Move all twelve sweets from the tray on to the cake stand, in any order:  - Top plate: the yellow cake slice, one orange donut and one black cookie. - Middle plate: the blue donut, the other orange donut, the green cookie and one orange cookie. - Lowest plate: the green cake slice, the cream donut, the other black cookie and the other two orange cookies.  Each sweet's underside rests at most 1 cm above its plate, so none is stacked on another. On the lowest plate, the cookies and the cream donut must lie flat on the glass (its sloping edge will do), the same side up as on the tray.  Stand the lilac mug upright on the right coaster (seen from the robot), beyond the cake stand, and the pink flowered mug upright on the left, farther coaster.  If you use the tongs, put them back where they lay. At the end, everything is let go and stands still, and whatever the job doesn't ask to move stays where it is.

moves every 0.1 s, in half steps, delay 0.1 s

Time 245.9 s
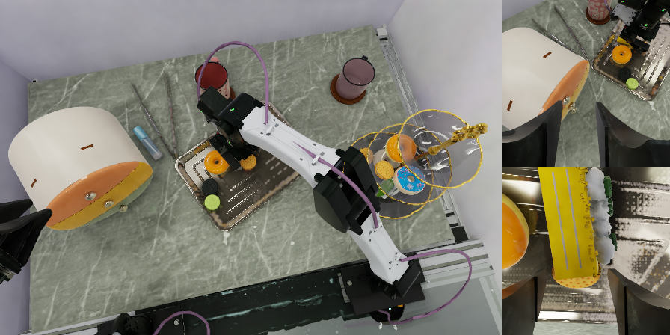C575 R492689308493599509573499568062 L421600263532543585593502464034

R500506498
R502506498
R502506498
R502506498
R502506498
R502506498
R502506498
R500506498
R500504498
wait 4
R500504500500500500494
R500504500500500500494
R500502500500500500488
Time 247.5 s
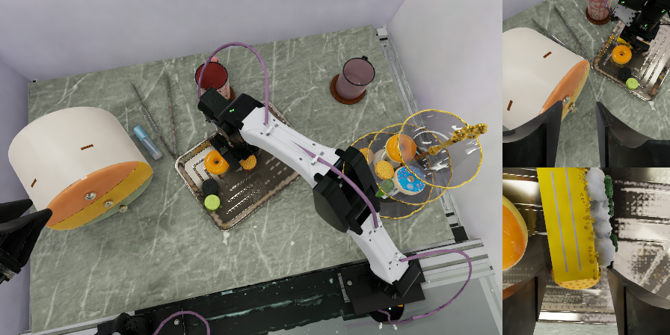C575 R492690307494599508573499568059 L421600263532543585593502464034

R500500500500500500488
R500500500500500500488
R500500500500500500488
R500500500500500500488
R500500500500500500488
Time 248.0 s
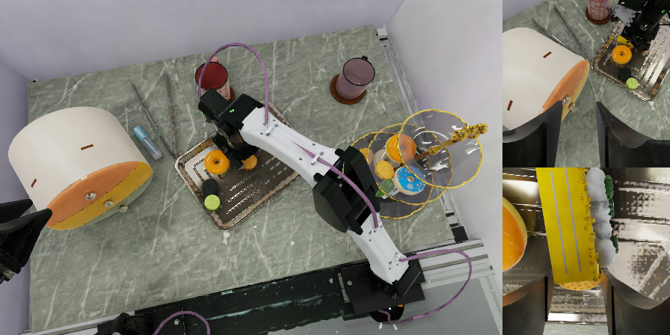C575 R492690307494599508573499568046 L421600263532543585593502464034

R500500500500500500494
R500474500500500500494
R500446502500500500494
R508414491499492496504
R515386485499484494500
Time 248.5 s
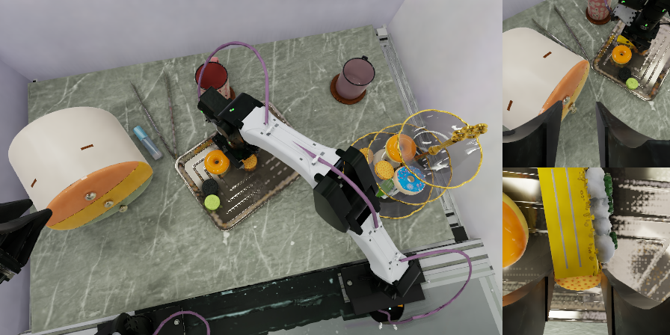C575 R492687307494599508573499568046 L421600263532543585593502464034

R537412467495470485500
R557438450492458476500
R572460443489448471500
R578464446493444472500
R583460451497440475500
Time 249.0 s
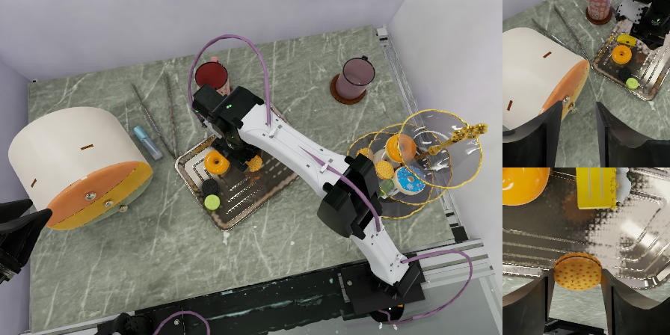C575 R495678302499600504563498578046 L421600263532543585593502464034

R586454458500440480500
R587450462501440482500
R584450466503440486500
R563460482504452491500
R561464481506454491500
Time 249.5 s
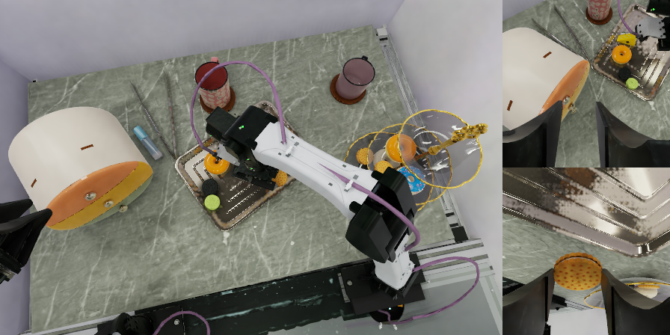C575 R512673289512599499532497595046 L421600263532543585593502464034

R563468480506454491500
R561474479504458489500
R566470476504456491500
R566470476504454491500
R563478478502458488500
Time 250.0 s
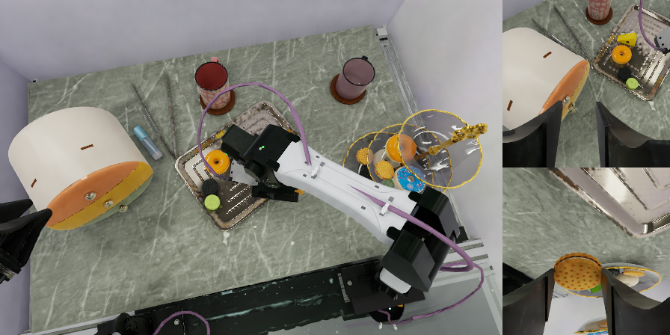C575 R524669283516599502509496600046 L421600263532543585593502464034

R566476474502456488500
R568480475502452488500
R561484477500458488500
R566484476501454486500
R566484476501450486500
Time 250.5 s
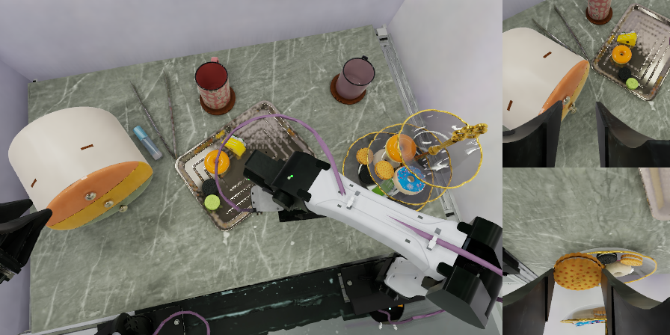C575 R535667275520598505488497599046 L421600263532543585593502464034

R559490479501460486500
R563490480501456486500
R565490482501452486500
R587502482498444479500
R594504490498442479500
